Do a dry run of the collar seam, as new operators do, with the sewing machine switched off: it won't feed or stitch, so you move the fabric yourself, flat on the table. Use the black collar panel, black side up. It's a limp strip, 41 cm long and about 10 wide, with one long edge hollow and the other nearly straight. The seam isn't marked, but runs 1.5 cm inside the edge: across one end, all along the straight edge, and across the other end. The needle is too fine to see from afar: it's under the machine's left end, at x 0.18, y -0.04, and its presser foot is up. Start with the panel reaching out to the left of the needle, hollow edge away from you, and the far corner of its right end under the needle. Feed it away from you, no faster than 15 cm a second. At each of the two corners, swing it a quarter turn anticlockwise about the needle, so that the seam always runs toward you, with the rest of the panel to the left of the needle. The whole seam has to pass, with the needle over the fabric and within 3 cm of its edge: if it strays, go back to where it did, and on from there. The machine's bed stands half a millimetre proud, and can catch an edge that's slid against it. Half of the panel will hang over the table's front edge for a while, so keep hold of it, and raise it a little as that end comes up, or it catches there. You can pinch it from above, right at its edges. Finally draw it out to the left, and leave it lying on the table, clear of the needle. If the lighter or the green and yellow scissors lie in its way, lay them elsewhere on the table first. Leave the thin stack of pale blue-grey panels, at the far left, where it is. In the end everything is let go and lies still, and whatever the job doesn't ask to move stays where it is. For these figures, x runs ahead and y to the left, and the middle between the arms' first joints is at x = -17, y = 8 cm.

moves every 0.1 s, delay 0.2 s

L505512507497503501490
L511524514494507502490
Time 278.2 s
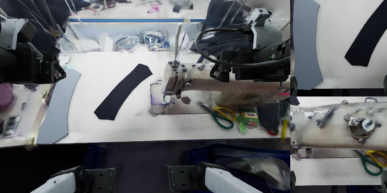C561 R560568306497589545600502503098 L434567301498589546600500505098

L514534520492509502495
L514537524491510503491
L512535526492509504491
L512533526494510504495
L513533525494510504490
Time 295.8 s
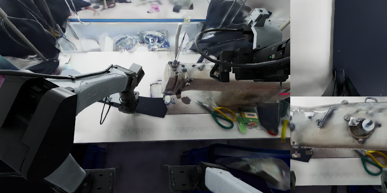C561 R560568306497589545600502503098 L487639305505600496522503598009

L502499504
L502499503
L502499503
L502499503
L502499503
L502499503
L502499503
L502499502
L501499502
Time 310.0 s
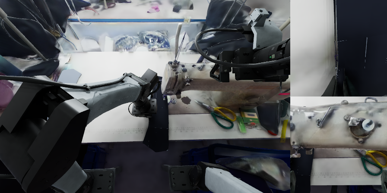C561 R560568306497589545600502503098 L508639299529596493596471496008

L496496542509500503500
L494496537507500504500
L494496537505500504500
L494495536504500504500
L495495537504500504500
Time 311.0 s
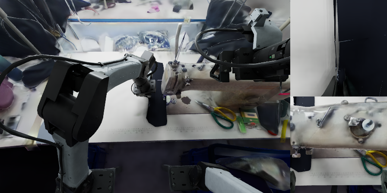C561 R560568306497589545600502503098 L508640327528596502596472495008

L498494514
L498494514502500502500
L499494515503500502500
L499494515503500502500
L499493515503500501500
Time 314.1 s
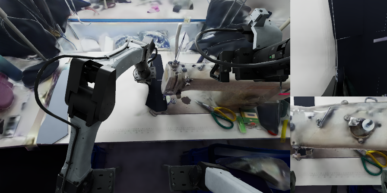C561 R560568306497589545600502503098 L507637344526596506597474495008

L492497518500492505500
L491490517503486505500
L488484508504482504500
L489479506506479503500
L486481500506476502500
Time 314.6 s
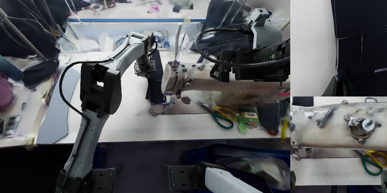C561 R560568306497589545600502503098 L506636354520597510598479501008

L485478498507474501500
L483480493506472500500
L481485490505471499500
L481491483503470499500
L481493480503469500500
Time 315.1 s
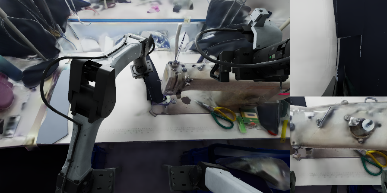C561 R560568306497589545600502503098 L499635350512598514595485527008

L484493478503470500500
L488492477503470500500
L492492474503471500500
L495493472502471500500
L496494469502471500500
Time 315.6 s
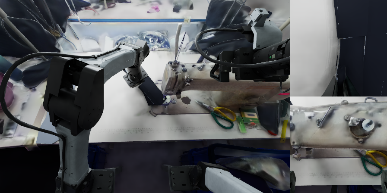C561 R560568306497589545600502503098 L491636339504599514581489558008

L496494469501470500500
L495495468501469500500
L495495468501469500500
L496496465500469501500
L498496463499469501500
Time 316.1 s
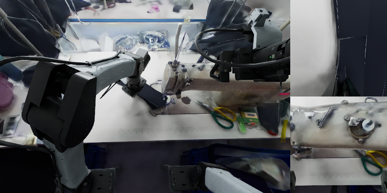C561 R560568306497589545600502503098 L489637326498599512558491581008

L499497461498469502500
L500498459497470502500
L502498461495472501500
L503499463494475500500
L502501479493480500500
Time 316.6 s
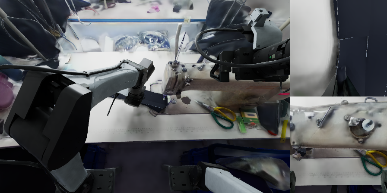C561 R560568306497589545600502503098 L491637314494600508528494596008

L502504491492485499500
L501503504493490500500
L500505512493492500500
L501506512493494501500
L503505511493496502500
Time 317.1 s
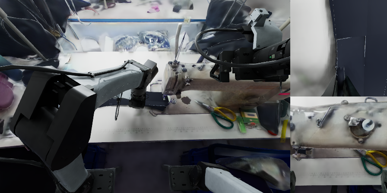C561 R560568306497589545600502503098 L493637313495600503510497599008

L507505509493498502500
L508505509493499502500
L507505509493499502500
L506505509493500502500
L501504511495502501500
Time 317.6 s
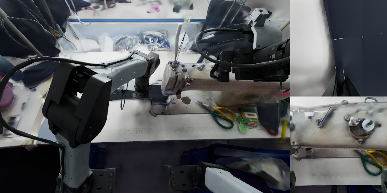C561 R560568306497589545600502503098 L497638323495600502507499600008

L497504512496504501500
L487497507500507500500
L481491504503510499500
L472493494503516500500
L468490490504520501500
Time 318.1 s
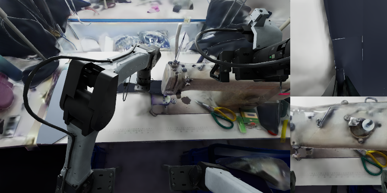C561 R560568306497589545600502503098 L498638331496600503511498599008

L466489487505525501500
L465492486505527502500
L464497482503528503500
L465500481502528503500
L468501481501526503500
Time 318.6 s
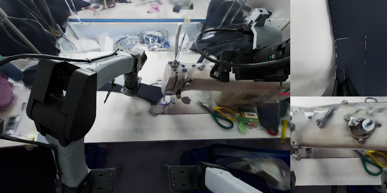C561 R560568306497589545600502503098 L484637325496600504534498594008

L472500482501523503500
L477499484501519502500
L485498489502514502500
L487497491502511502500
L488497492502509501500
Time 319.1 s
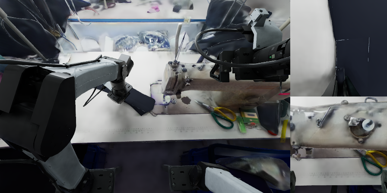C561 R560568306497589545600502503098 L473639318495600503557500582008

L487498490501507502500
L487497490501506502500
L489497491501505502500
L490497491501505501500
L489498491500505501500
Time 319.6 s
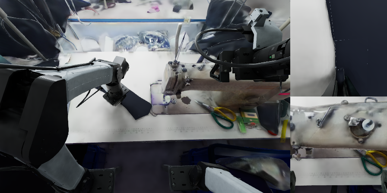C561 R560568306497589545600502503098 L469640316495600504565500576008

L489498491500504502500
L492498492500503501500
L495498492
L496498493
L497498494
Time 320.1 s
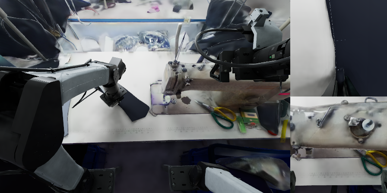C561 R560568306497589545600502503098 L466640315495600504568501573008

L497498494
L497498494
L497498495
L498498497
L499499499
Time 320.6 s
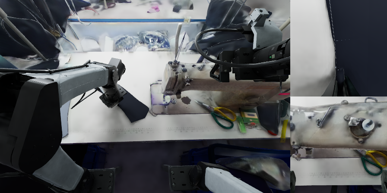C561 R560568306497589545600502503098 L466640314495600504569501573008

hold
hold
hold
hold
hold
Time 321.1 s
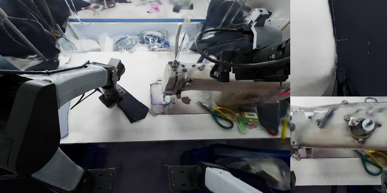C561 R560568306497589545600502503098 L465639313494600504569501573008

hold
L500500500500500500519
L500500500500500500519
L500500500500500500513
hold
hold
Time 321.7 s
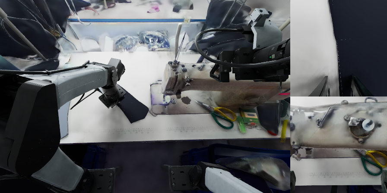C561 R560568306497589545600502503098 L465639313494600504569501573026

hold
L500485500
L500471500
L499456498
L499446498
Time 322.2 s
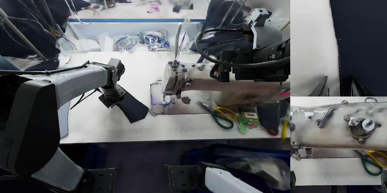C561 R560568306497589545600502503098 L465638313494600504569501573027

L495441488
L490441478
L491460479496500501500
L493478485496500501500
L497495491496501501500
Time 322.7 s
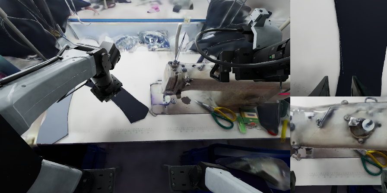C561 R560568306497589545600502503098 L464617311495600508568497573027

L499500496496501501500
hold
hold
L500500502
L500501503
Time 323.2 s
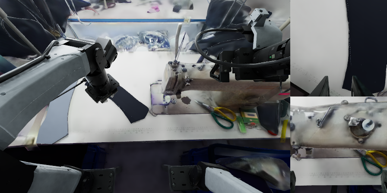C561 R560568306497589545600502503098 L463614308494600505569500573027

L500503502
L500503501
hold
hold
hold
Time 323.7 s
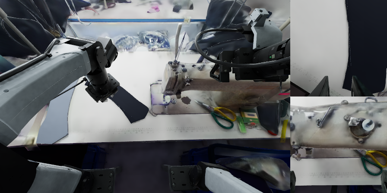C561 R560568306497589545600502503098 L463614308494600504569501572027

hold
hold
hold
hold
hold
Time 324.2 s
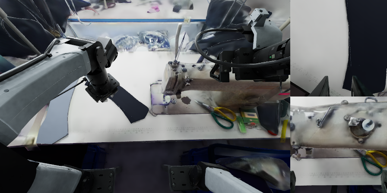C561 R560568306497589545600502503098 L463614308494600504569501572027

hold
hold
hold
hold
hold
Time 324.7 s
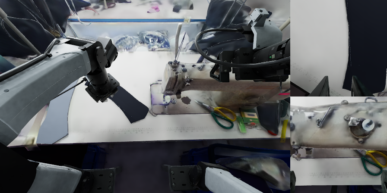C561 R560568306497589545600502503098 L463614308494600504569501572027

done
